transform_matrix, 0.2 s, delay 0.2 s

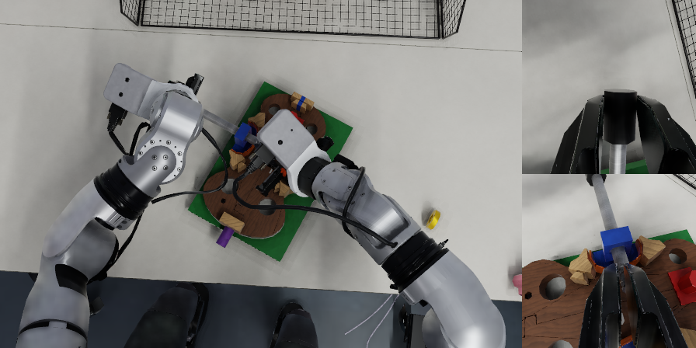R 351 10 94, 40 70 -59, 87 -50 -1, 5. L 397 150 79, 43 26 -86, 89 -25 37, 22. Camera 144 -33 823, 22 5 -97, 21 -98 0
right matrix: 0.301 0.867 0.398 0.351 0.511 -0.498 0.700 0.010 0.805 -0.007 -0.593 0.094; gripper: 0.005
left matrix: 0.117 0.894 0.433 0.397 0.931 -0.250 0.264 0.150 0.345 0.373 -0.862 0.079; gripper: 0.022

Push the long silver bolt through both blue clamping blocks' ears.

right matrix: 0.274 0.868 0.414 0.341 0.477 -0.497 0.725 -0.033 0.835 -0.001 -0.550 0.112
left matrix: 0.027 0.793 0.609 0.396 0.949 -0.212 0.233 0.154 0.314 0.572 -0.758 0.080; gripper: 0.010
